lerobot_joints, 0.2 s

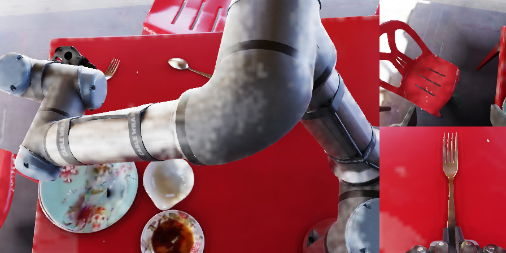R joints -34 -131 -85 -60 66 106, 568 37 18, 28 -31 -91, -75 -67 0, 12. L joints -45 -53 -111 -86 70 41, 373 439 430, 47 -1 -88, 0 -100 1, 88. Camera 1 -5 875, 42 -19 -89, -35 -93 4
{"right_j1.pos": -33.7, "right_j2.pos": -130.8, "right_j3.pos": -85.3, "right_j4.pos": -60.5, "right_j5.pos": 66.1, "right_j6.pos": 106.0, "right_grip.pos": 13, "left_j1.pos": -45.0, "left_j2.pos": -52.9, "left_j3.pos": -110.6, "left_j4.pos": -86.2, "left_j5.pos": 70.3, "left_j6.pos": 41.0, "left_grip.pos": 100}

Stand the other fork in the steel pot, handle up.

{"right_j1.pos": -33.6, "right_j2.pos": -130.3, "right_j3.pos": -85.4, "right_j4.pos": -60.8, "right_j5.pos": 66.1, "right_j6.pos": 106.0, "right_grip.pos": 0, "left_j1.pos": -45.0, "left_j2.pos": -52.9, "left_j3.pos": -110.6, "left_j4.pos": -86.2, "left_j5.pos": 70.3, "left_j6.pos": 41.0, "left_grip.pos": 100}
